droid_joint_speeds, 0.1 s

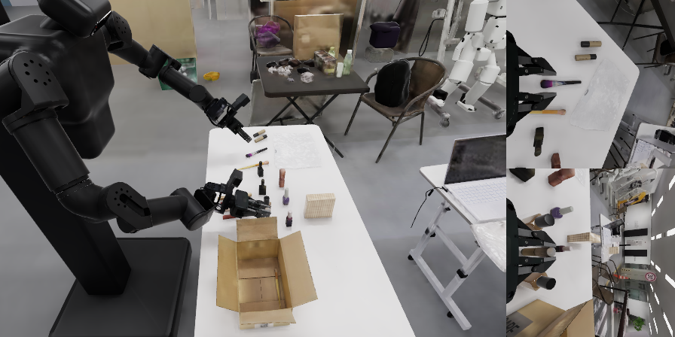R joints -31 -23 75 -68 -56 -17 -45, 539 -106 90, 93 0 -37, 0 -100 0, 18. L joints -17 54 -44 -98 97 7 54, 467 330 101, 56 18 -81, 46 -88 13, 32. Camera 492 -793 860, 0 77 -64, 100 -1 0

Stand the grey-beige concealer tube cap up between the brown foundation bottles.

[0.00, 0.00, 0.00, 0.00, 0.00, 0.00, 0.00, 1.00, -0.15, -0.13, 0.03, 0.45, 0.03, 0.01, 0.01, 0.70]
